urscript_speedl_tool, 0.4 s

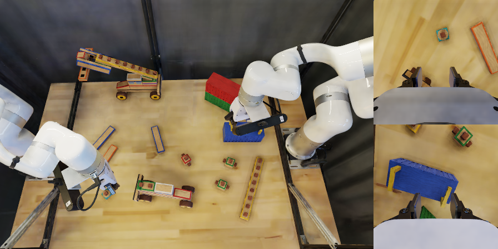R 191 832 420, 0 100 0, -95 0 -30, 47. L -280 843 196, 4 100 -5, -52 6 85, 48. Camera 988, -2 90 44, 100 2 0

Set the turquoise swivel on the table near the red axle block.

speedl(in_tool([0.000, 0.000, 0.000, 0.00, 0.00, 0.00]), a=5) # right
rq_move(116) # right
speedl(in_tool([0.123, 0.026, 0.191, -0.11, -0.01, -0.78]), a=5) # left
rq_move(114) # left
